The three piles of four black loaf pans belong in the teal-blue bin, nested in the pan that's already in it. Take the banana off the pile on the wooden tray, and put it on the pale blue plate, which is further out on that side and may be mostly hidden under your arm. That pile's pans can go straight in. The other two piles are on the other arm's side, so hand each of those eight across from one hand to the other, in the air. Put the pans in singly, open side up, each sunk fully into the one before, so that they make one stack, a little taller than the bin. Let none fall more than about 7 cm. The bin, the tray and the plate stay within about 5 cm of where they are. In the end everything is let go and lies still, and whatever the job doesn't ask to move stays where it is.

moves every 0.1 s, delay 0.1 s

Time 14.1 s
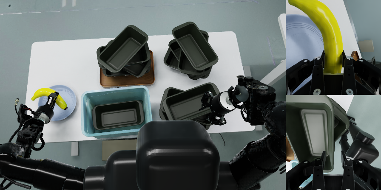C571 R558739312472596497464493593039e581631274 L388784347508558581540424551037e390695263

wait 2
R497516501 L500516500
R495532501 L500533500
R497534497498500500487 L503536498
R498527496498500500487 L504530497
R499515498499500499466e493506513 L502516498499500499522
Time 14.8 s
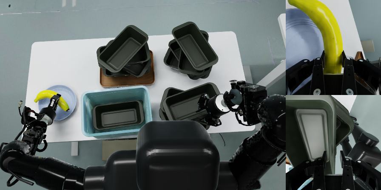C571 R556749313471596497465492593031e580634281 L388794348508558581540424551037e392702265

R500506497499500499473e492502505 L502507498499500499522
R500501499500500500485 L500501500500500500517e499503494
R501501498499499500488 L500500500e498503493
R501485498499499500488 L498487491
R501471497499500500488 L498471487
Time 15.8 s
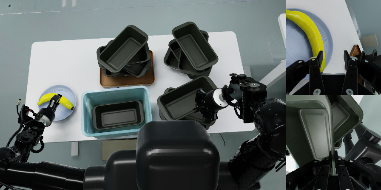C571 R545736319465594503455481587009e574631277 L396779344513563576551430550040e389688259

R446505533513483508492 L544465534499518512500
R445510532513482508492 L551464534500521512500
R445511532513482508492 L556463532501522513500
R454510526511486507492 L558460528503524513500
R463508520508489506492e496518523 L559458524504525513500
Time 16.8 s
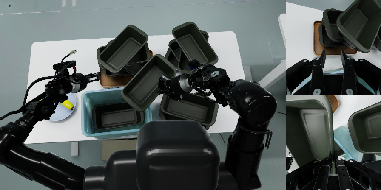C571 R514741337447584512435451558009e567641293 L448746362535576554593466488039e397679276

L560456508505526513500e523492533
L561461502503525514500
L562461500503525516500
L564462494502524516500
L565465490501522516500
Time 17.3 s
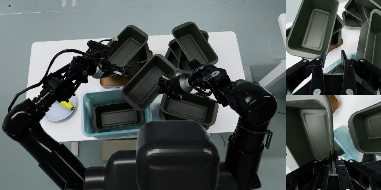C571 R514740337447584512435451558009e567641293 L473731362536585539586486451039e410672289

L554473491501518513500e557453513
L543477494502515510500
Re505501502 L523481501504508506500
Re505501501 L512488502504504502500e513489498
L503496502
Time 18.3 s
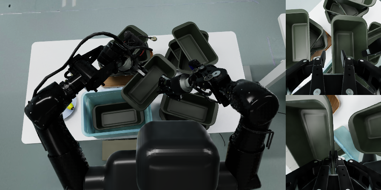C571 R514740337447584512436450558009e568641293 L493721358529591531573500432038e432655294

hold
hold
hold
L499510499500499497500
L499521498501497494500
L497528499500497495500
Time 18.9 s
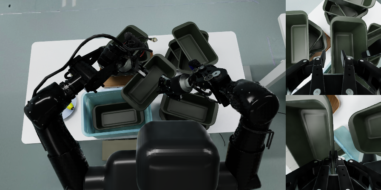C571 R514740337447584512436450558009e568641293 L494725359532589534574499433038e431656295

L499528500499499497500e499504502
L501522501499499499487e505501503
L502515501500500500487
L503507501500500500466
L500504499500500500472
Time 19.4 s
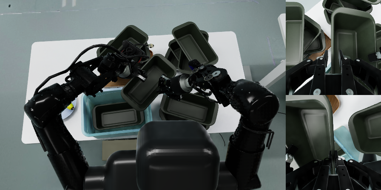C571 R514740337447584512436450558009e568641293 L494734359534588534575496434021e430658296

L500501500500500500485
L501500499499500500492e503496499
L501500499499500500492e503496499
L501499499500501500492
hold
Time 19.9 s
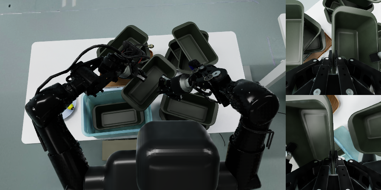C571 R514740337447584512435451558009e568641293 L494735359533588534575497434009e431658296

hold
hold
R499500501500500500530
R499500501500500500530
R500500500500500500524
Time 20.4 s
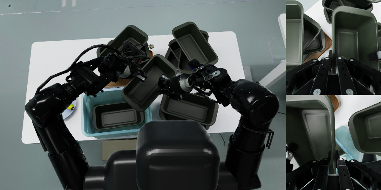C571 R513740338446583513436450558032e568641292 L494735358534588533575496433009e431658296

R501501498499500499506 L498499502
R506489496 L498500502
R510476495 L499500502e504494498
R515475498505494499500 L489501494503506502492e494493493
R517481499509489498500 L482500486505513503492
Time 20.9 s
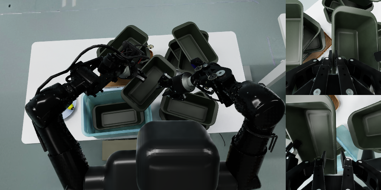C571 R516735336447584512434451556037e570638289 L493735359534588533573498432009e430657295

R519493500512485497500 L468503477505520505492
R520501501515481496500 L460503473507525506492
R521508501515479495500 L455504468508527506492
R520510502515479495500e528508504 L454503467508528506492
R520512502516478495500e530511504 L459502471506524506492
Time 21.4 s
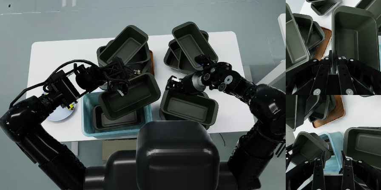C571 R526734336450585516417448517037e579637287 L477737346537588530537515408009e415656285

R520513502517476496500 L465502476506520505492
R522515502519474495500 L482501486503511502492
R524516502520473495500 L494500494
R524516502520473494500
R526517503520473494500
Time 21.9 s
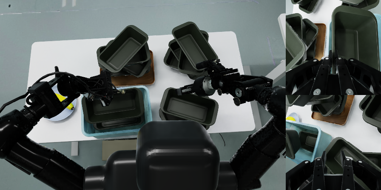C571 R539743337450584522420465452037e593644288 L467737339538588527514523404009e407656276

R526517502520472494500 Le504493499
R527517502520472493500 Le505492499
R526517503520472493500
R526517503520473494500e518516501
R522515502517478495500e517514500
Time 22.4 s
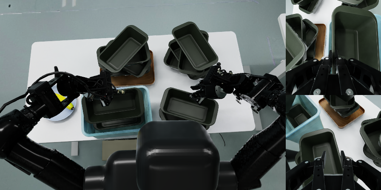C571 R551751338447581525452496412037e599648289 L467737338539588526514523404009e408655276

R517511503513484497500
R510506502507493498500
R505503502
hold
hold
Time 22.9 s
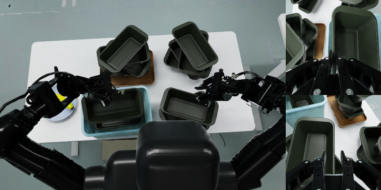C571 R557754339445579527470512405037e603652289 L467737338539588526514522404009e408655276

hold
hold
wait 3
R497516503 L500514500
R494531505 L500527500501501500492
R493533502498499500489 L500547496
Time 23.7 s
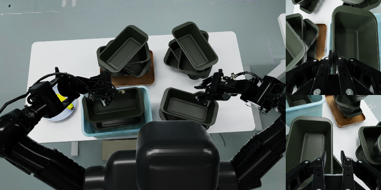C571 R556760341445579529469513406037e602655292 L467742339539588528514524404009e409657278

R494527501498499500489 L500558496
R496514501500499500466 L499564493
R498506499500499500472 L499565494
R499501500500500500485 L499556494
R500501500500500499485 L500548493
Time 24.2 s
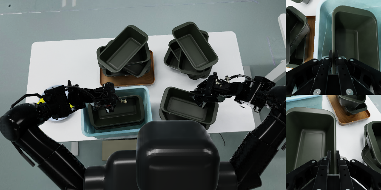C571 R554766341445579528470512405016e600660297 L467767340539588528514525404009e411666288

R500485500500500499485 L500533495
R500470500 L500524496
R497456504499502501487 L500512498499501500530
R495451506499503502490 L500506498499501500530
R481459514496508504492 L499502497500500500524
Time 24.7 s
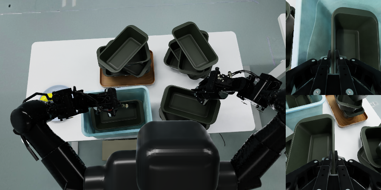C571 R553752341446580527468510406008e600653293 L467779339539588527513524404031e413673293

R471472520492513506493 L499502497500500500506
R456488526487518508493e482506519 L499486497
R448500531484522510493e476516529 L499470498
R453507525486519509493 L502450502501501500500
R462509520488515506493 L504439503
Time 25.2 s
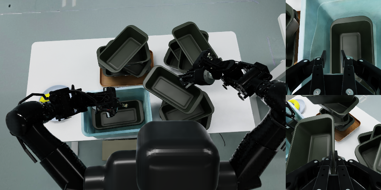C571 R535745353444578529440486421008e594653296 L467772337539589525512522403037e412669290

R479506510493507503493 L517439502505509501500
R491502502 L530444500508517502500
R498500499 L545455496511526504500
R498499499 L555464495513532505500
R498499499 L561472491512535506500
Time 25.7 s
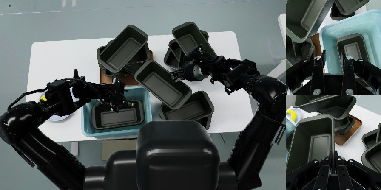C571 R528747357444578528434477429008e589656301 L482745337543587524485533407037e416656285

R498499499 L561476492513534507500
L552482493511529506500
Re505503500 L541487494508523505500
Re505503500 L521494497504512503500
R502501501 L507498498502504501500e511494499
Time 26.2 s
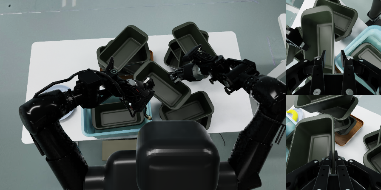C571 R527746357443578527434477428008e589656301 L507735333545587518441544433037e432650290

Le505495497
hold
hold
hold
hold
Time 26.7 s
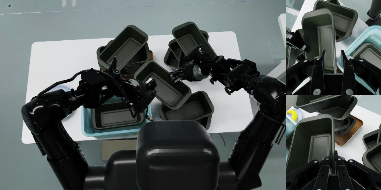C571 R528747357443578527434477428008e590657301 L508735333545587518439545434037e434649290

hold
hold
L504510502499499499500
L508520504499498498500
L508527504498498498500
L508527504
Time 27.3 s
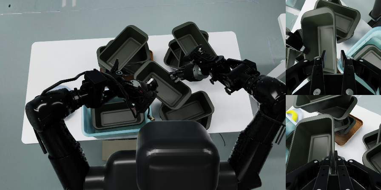C571 R528747357443578527434477428008e590657301 L511740335547586518442546433037e436651293

L507522504499499500489e515507509
L506517503500499500489e515504506
L503508501500500500466
L501502500500501500472
L500501500500500500484
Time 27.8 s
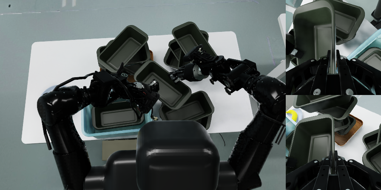C571 R528747357443578527434477428008e590657301 L513747336547586518443546432012e440654296

L500501500500500501492
L500501500500500501492
L499501500499500500492
hold
hold
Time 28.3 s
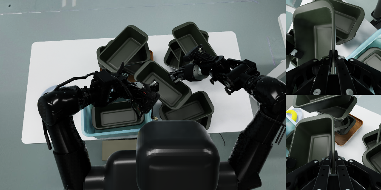C571 R528747357443578527434477428008e590657301 L513747336547586518442546432008e441654297

hold
hold
R499499500500500500531
R500499500500500500531
R500500500500500500524
R500500500500500500506 L502498501
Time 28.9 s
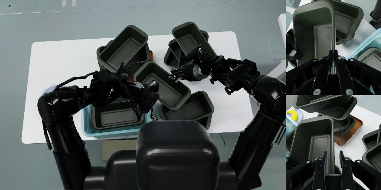C571 R528746357443578527434477428037e590656300 L513748336547587517442545432008e441654296

R502488496 L502498501
R503476493 L501498501
R504468493 L495489491497493502492e502485489
R504468493 L489479481493487504492e499475481
R503480496 L478474474492481506492
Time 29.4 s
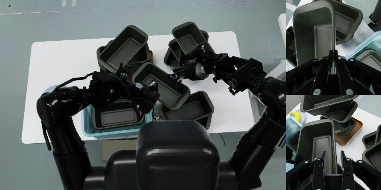C571 R529736354443578527434477428038e592652297 L510744332543589517448539424008e439650293

R501493499 L470473473492476507492
R504511494502491496500 L457482473491472508492
R506521489505482493500e504512507 L448489478492469509492
R510533484507473490500e502517512 L440498483491470506492
R511538481508467489500 L440501486491473502492
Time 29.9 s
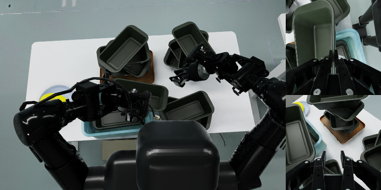C571 R532741350444581520453489413038e592653297 L487738320521596517490519402008e431641280

R512543479508464487500 L448504490491478500492
R511543478508464486500 L460503493493484499492
R511543478508464486500 L479502497496492499492
R511543478508464487500 L494500499
R509536481507470489500
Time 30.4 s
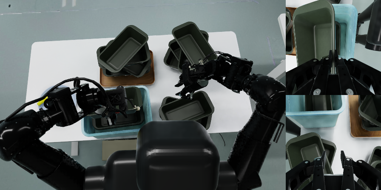C571 R538759342456590503510508401038e587658303 L469740317517598511514509401008e421642274

R507529485506476491500
R503516491503487495500
R501506496500496498500
hold
hold
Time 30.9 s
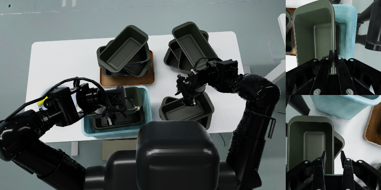C571 R540768338465594498537512408038e581661306 L469740317518598511514509401008e420642274

hold
hold
R498517500 L501516501501501500492
R495532501 L502533502502501500492
R495533499500500500488 L501554497
R495526499500500501488 L501566495
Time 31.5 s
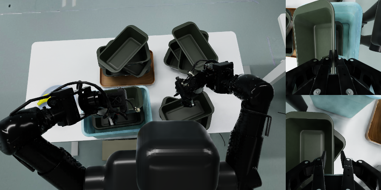C571 R540776338466594498537512408036e580665309 L470748319518597515513513402008e421646279

R497513500500500501466 L499565492
R498505500500500500473e492502502 L499559492
R498500501500500500485e491498501 L499542494
R499500501500499500485 L500529494e501523515
R499483501500500500485 L500514497500501500530e499513507
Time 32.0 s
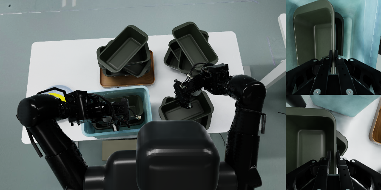C571 R539781338465594498538512408016e577668310 L470774318518597513513511402008e426659294

R500466501 L500505498500500500530
R499447508501506501487 L500501498500500500524
R499438513501512501491 L501501499500500501506
R499445521500523501492 L501486499
R499457528499532501492 L501470498
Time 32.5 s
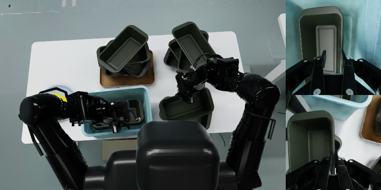C571 R539759341466594503520510403009e579656304 L470775317517598513513511401037e425659294

R500469531498537501492 L503455502502501499500
R500475533499539501492 L505448505503502499500
R500478533499540501492 L519451510507509497500
R499478531498539501492 L531457514512515495500
R499482527499531500492 L544468515516521494500
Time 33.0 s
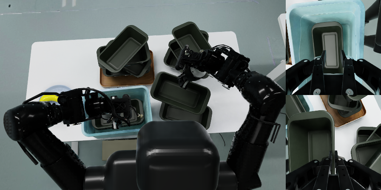C571 R539747354472594519456506410009e579650300 L475754319521596517504517401037e424649285

R499485522499525500492 L553476517519525494500
R498492512500513500492 L556485516520528494500e515504514
R497496505501503500492 L556489515519528494500e515509518
R498498501 L555493514517526493500
R498498501 L556493515518526493500
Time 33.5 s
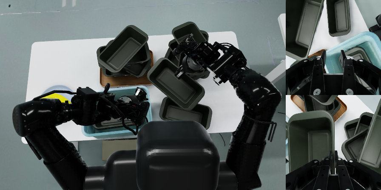C571 R539743361479595525433505426009e576650301 L503742328545583534465551421037e429649288

R498498502 L546495511515522495500
R498498502 L536497508511517496500
L519499504505509498500
L506501500
L501501499
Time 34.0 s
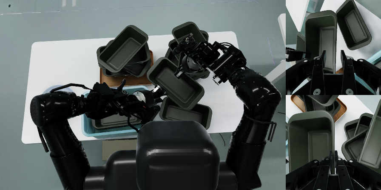C571 R538743361479595525432505426008e576650301 L521739333560572534450568446037e437652294

hold
hold
L501501499
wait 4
L505510504503499502500
L509519509506498503500
L513523509504499503500
L514524509502500502500
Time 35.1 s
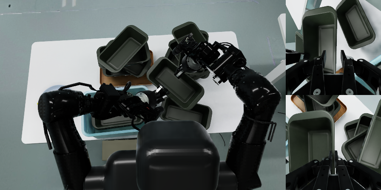C571 R538743362479594525432505426008e575650301 L524745336558572539449569448037e442655297

L511519509501500501489
L508515506500500500489
L504507504500500500466
L501503501500500500472
L500501500500500500485
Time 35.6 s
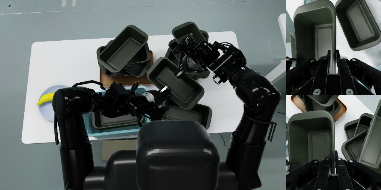C571 R538742362479594525432505426008e575650301 L527751339557572539449569449008e448660301

L500500501501500500492
L500500501501500500492
L500499501500500500492
hold
hold
